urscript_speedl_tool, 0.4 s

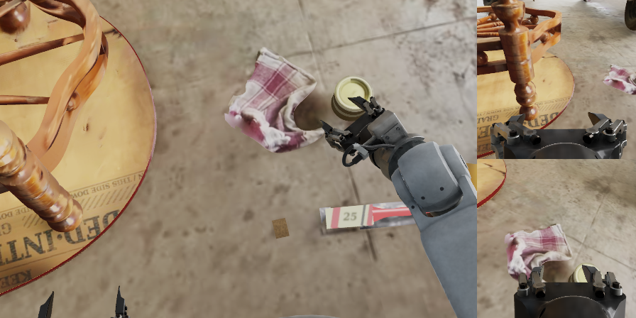R 175 1093 465, -31 70 64, 76 -21 61, 61. L -227 1006 138, -7 57 82, 100 0 8, 97. Camera 1246, 0 95 33, 100 0 0

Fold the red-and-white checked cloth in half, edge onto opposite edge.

speedl(in_tool([0.040, -0.001, 0.107, 0.01, -0.10, -0.16]), a=5) # right
rq_move(119) # right
speedl(in_tool([0.000, 0.000, 0.000, 0.00, 0.00, 0.00]), a=5) # left
rq_move(0) # left
